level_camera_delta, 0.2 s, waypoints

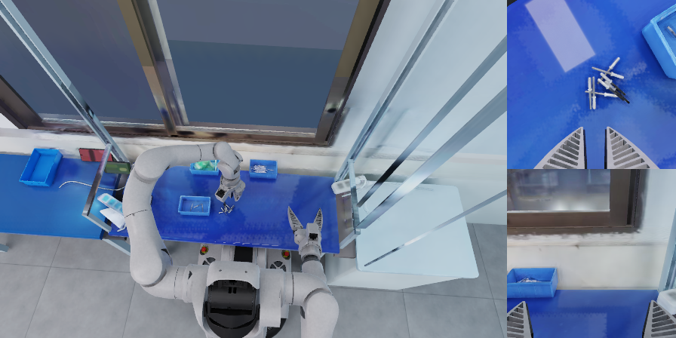R 234 1219 438, 3 39 92, 100 2 -4, 119. L -72 1332 542, 1 100 0, -84 0 55, 20. Camera 1415, 1 89 46, 100 -1 0

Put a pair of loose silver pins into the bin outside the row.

L503503501501499501502
